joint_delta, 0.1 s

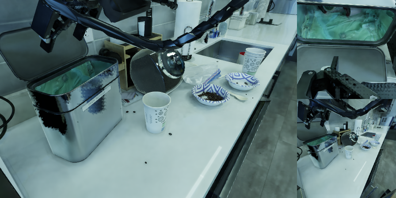R joints 17 15 33 -104 -24 151 22, 514 553 297, 44 39 -81, -66 75 -1, 88. Camera 86 569 408, 74 -39 -54, -46 -89 1

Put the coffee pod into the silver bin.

R501507500508498499501501
